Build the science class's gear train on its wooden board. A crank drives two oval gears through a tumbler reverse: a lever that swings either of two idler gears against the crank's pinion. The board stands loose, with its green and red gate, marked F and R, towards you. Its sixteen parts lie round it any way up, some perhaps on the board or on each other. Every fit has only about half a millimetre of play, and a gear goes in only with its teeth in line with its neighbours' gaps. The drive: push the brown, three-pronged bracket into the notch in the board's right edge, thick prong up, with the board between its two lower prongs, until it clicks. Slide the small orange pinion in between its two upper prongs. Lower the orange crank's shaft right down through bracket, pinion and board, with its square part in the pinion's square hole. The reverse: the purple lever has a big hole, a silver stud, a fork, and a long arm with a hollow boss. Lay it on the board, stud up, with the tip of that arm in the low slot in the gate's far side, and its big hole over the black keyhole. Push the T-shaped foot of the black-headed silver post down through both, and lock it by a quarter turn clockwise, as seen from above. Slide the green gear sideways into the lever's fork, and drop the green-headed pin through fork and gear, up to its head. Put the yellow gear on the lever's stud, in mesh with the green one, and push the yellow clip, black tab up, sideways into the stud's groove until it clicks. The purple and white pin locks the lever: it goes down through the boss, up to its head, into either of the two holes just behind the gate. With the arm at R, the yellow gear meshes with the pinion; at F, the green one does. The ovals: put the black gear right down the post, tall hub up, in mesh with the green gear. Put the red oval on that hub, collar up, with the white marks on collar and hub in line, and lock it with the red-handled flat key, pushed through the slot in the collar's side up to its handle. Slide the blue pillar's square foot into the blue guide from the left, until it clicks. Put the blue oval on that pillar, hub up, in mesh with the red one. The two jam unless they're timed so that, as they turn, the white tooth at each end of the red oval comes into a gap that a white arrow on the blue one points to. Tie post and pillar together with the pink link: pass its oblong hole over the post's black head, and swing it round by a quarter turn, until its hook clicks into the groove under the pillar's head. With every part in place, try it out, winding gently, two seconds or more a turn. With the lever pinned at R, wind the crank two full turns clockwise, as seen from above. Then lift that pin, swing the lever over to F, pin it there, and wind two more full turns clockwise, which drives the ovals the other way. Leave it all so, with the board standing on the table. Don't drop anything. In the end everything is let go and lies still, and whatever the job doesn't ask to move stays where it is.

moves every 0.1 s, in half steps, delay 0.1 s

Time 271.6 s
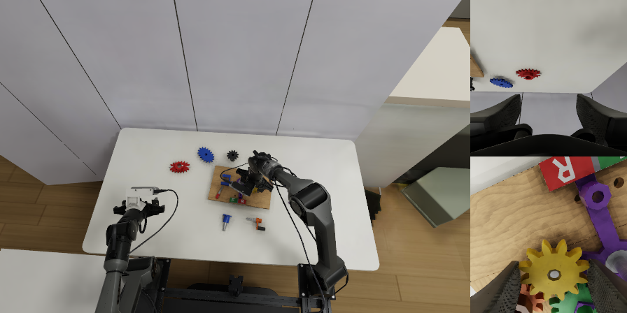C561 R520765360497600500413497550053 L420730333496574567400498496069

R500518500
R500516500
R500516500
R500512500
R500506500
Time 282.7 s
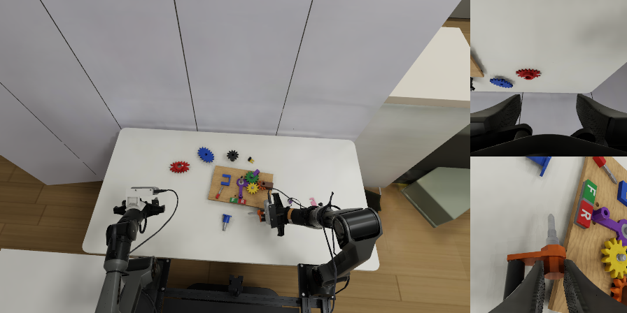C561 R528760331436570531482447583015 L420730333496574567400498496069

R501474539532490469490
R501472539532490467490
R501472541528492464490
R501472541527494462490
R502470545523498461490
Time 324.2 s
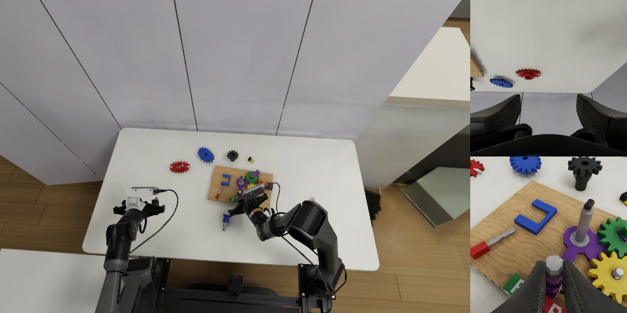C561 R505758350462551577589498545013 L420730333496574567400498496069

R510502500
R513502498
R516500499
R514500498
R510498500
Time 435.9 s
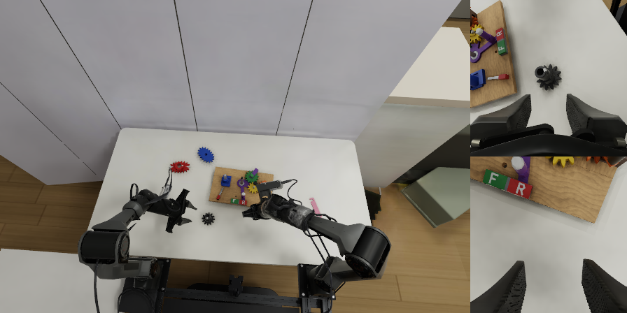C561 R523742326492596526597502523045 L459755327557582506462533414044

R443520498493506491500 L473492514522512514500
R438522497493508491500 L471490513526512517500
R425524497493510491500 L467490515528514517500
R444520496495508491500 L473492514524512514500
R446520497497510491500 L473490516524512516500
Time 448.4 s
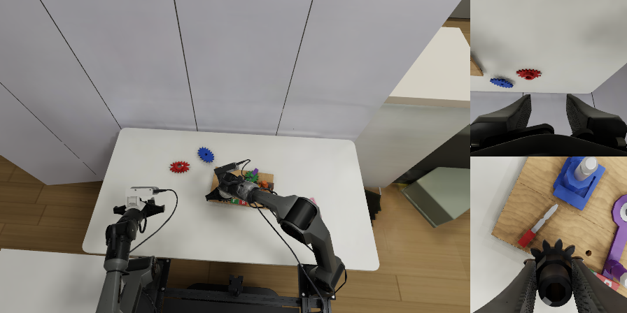C561 R491754349494597524594497535028 L420730333496574567400499496044

R551442559503534505490
R549442557503532505490
R546446553503530505490
R534452538503522505490
R529460531503518505490
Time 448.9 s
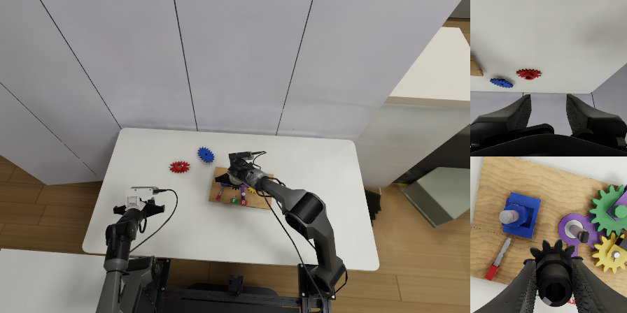C561 R501749360499597525599498513028 L420730333496574567400499496044

R526466527505516505490
R525468522504514503490
R521468522504514503490
R515468519504510503490
R510472514504508503490
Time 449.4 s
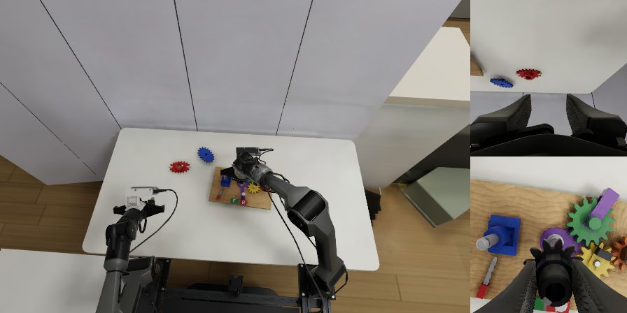C561 R506747365500597526600499503028 L420730333496574567400499496044

R505480509504504503490
R501488504
R499494504
R500494502
R500492502
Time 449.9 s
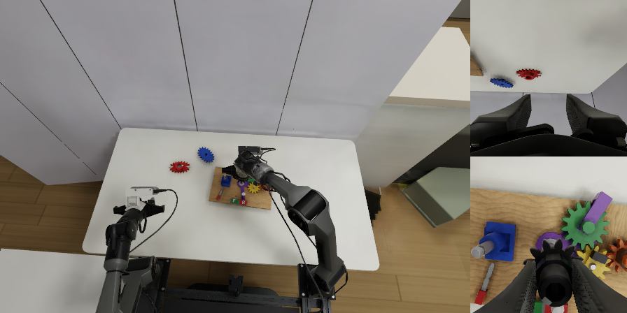C561 R507747366501596526600499500028 L420730333496574567400499496044

R500488502
R498486502
R497486504
R498484502
R498486502
R498486502
R498488502
R498488502
R500490502
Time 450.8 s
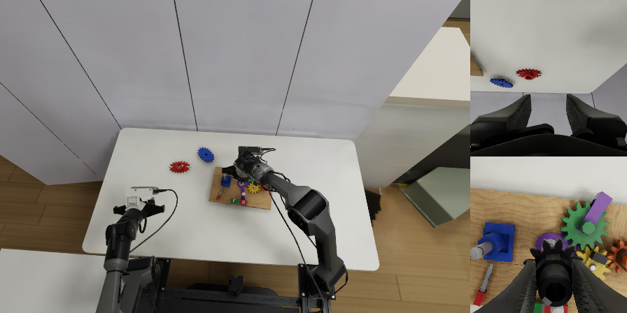C561 R508748366501596527600499500028 L420730333496574567400499496044

R500494502
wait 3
R498502502
R498506502502498500490
R498508502
R498510502
R500512498
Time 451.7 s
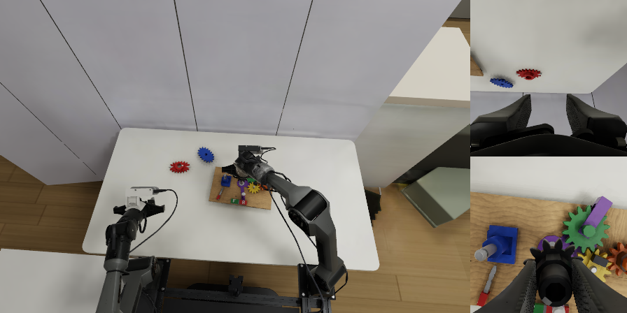C561 R507746367500596528600500500028 L420730333496574567400499496044

R503514496
R503516496
R503516496
R503516496
R503516494
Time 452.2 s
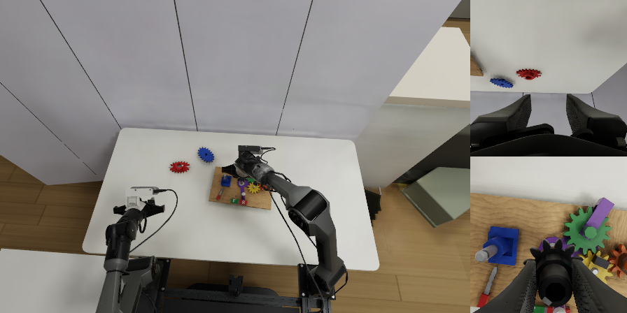C561 R507747367499596529600500501028 L420730333496574567400499496044

R503514494
R503514496
R501512496
R501512496
R501510496
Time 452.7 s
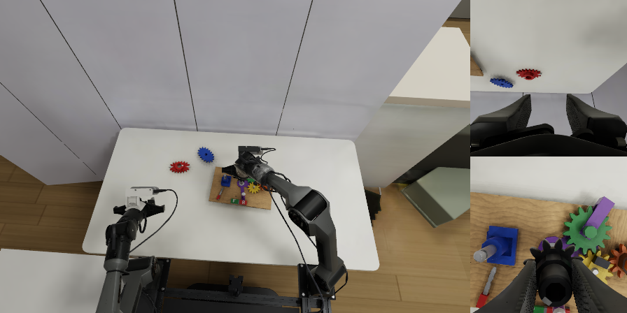C561 R507748367500596529600500501028 L420730333496574567400499496044

R502510498
R502508498
R500506498
R500504500
hold
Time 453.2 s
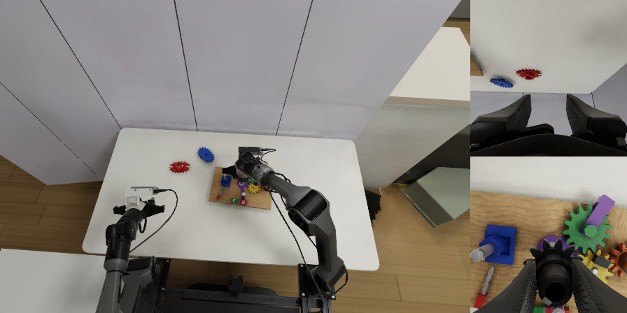C561 R507748367500596528600500501028 L420730333496574567400499496044

hold
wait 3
R500504500
R500510500
R500516500
R500516498
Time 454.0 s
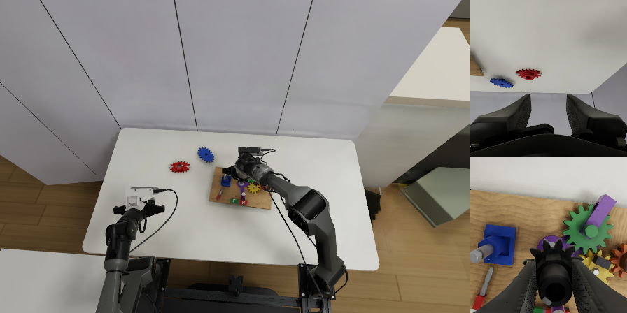C561 R507749367500596528600500501028 L420730333496574567400499496044

R500518498498500498490
R500518498
R500516498
R500516498
R500518500
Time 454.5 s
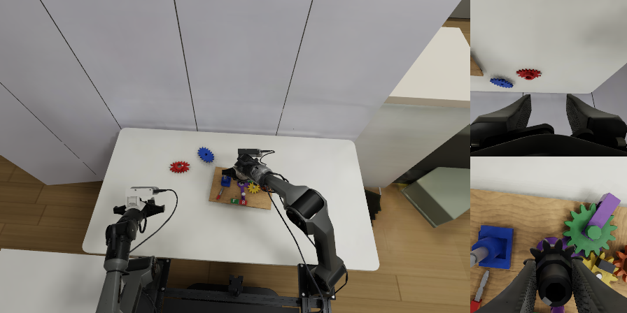C561 R507752367501596528600499501028 L420730333496574567400499496044

R500518498
R500518498
R502520498
R502518498
R500518498
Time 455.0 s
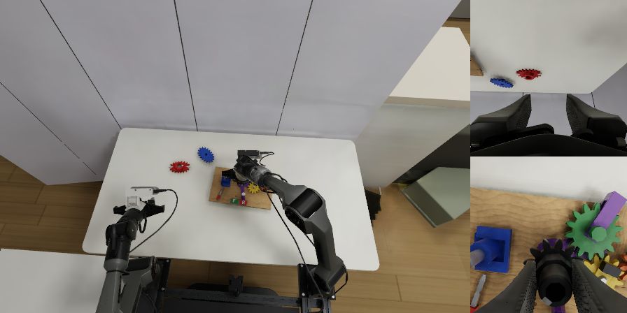C561 R507755367501596528600499501028 L420730333496574567400499496044

R500518498
R500518498
R502518498
R500520498
R500518498
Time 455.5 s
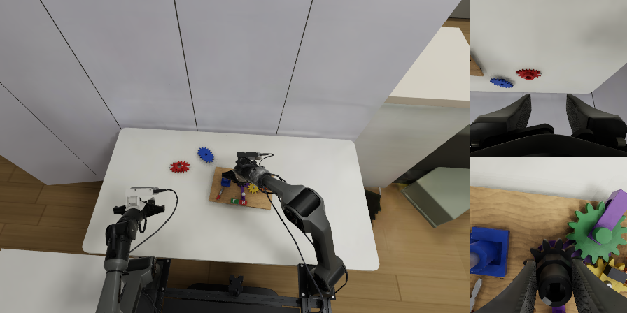C561 R507758367501596528600499501028 L420730333496574567400499496044

R500518498
R500520498
R500518498
R500518500500498502490
R500518500
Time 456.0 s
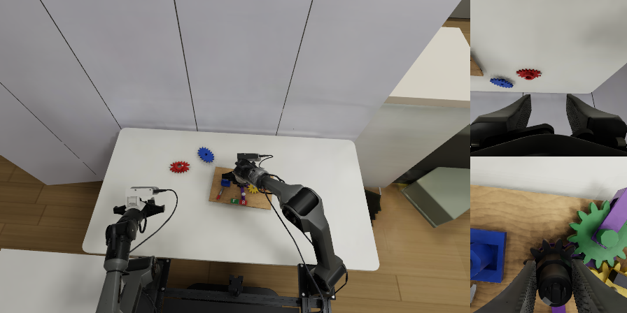C561 R507761367501596528600499501028 L420730333496574567400499496044

R498514500
R498508498
R498504498
R498504498
R498504500
R500504500
R498504498
R498504500
R500500498
R500494498
R500494498500500500514
R500496498500500500512
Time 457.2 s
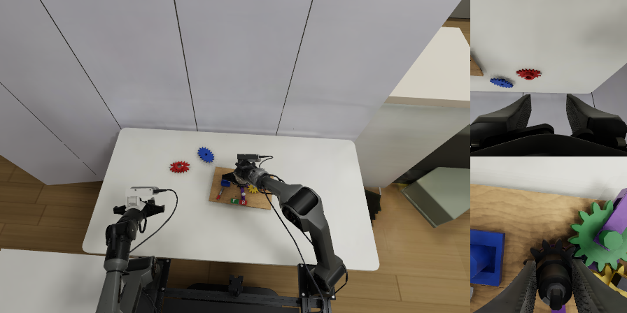C561 R507763367500596528600499501028 L420730333496574567400499496044

R500496498500500500509
R502494498
R502494498
R502494498
R502494498
R504494499
R502496500
R502496498
R502496500
R500496500
hold
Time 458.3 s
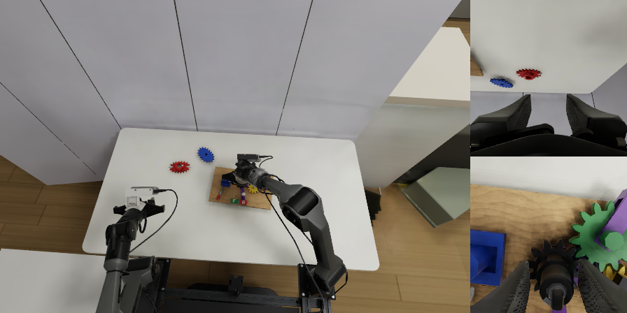C561 R507763367500596528600500501038 L420730333496574567400499496044

hold
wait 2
R500482498 L501512516487508502519
R499464496 L502522533475514506519
R499446492 L504530547466522506509
R499438492 L503538551464524508500
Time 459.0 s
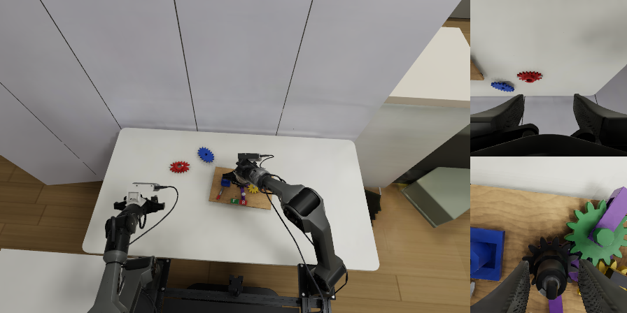C561 R508759367501596528600499501038 L420731336498578562400497501062

R504444478496486497500 L505542554464532508500
R508452465495474495500 L507544556466532506500
R512470453491462492516 L508548560468536507500
R515486448489456492516 L508548562471538505500
R515498446487452492507 L507550566473540505500
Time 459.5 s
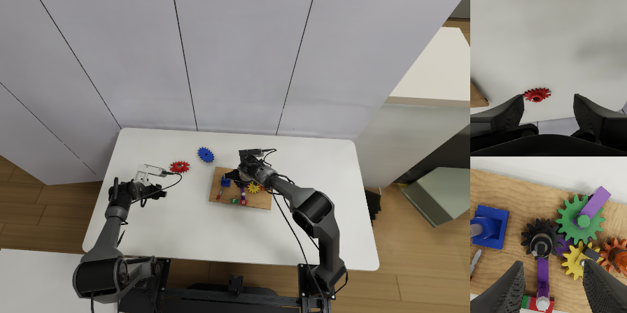C561 R510749362499597526599497514050 L420739349504591542403494523062

R517500446489452492500 L509550566475540504500
R512500464493468495500 L507538542484528501500
R514498466492470497500 L507538542486528502500
R516498464492466497500 L508542550486534502500
R512500468494472497500 L507534542488528500500
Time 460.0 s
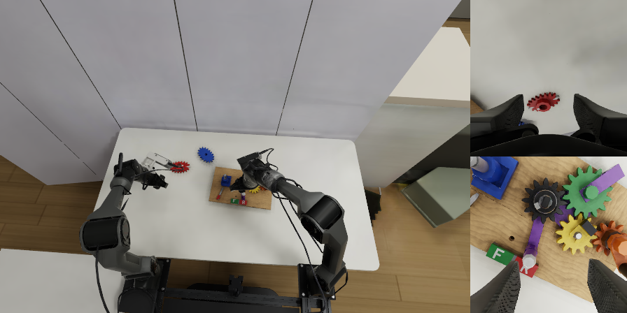C561 R514747353497598519591495542054 L420747362510595528411495545062

R514500468494470497500 L508536546490530500500
R517500462494466499500 L509542552490534498500
R514500468494472499500 L509536542492528499500
R516498466494468499500 L510546536494526499500
R517498460494464499500 L511556532494522499500
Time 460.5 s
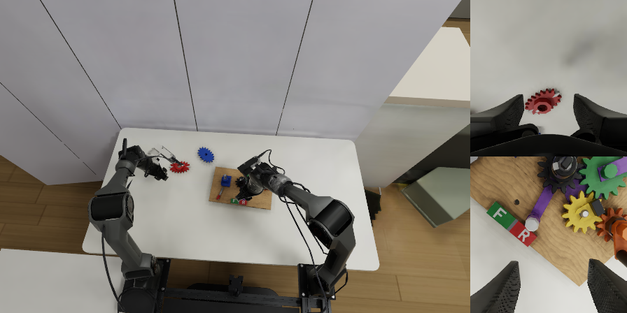C561 R517746346495599514579496561054 L421754374514596522423497563062

R522496453494456501500 L510546522494516499500
R523496451494454501500 L509528508496510497500
R523496451493454503500 L508512499
R523496449493454503500 L509506497
R523496449495454503500 L507506497
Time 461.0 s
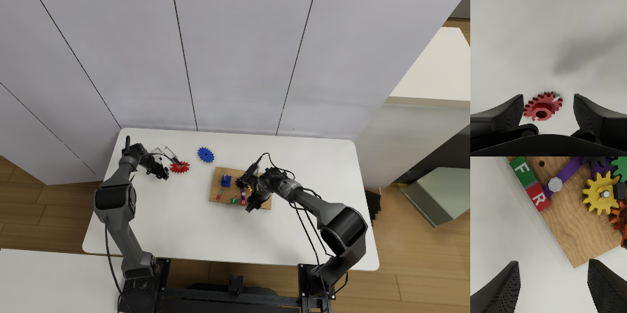C561 R522744337490599508557499582054 L422760377517597519428499569062

R523496447497452504500 L505506497
R523496447497452506500 L505506497
R523496449499454508500 L505506497
R521496449499454508500 L502504498
R521496449501454508500 L502504498
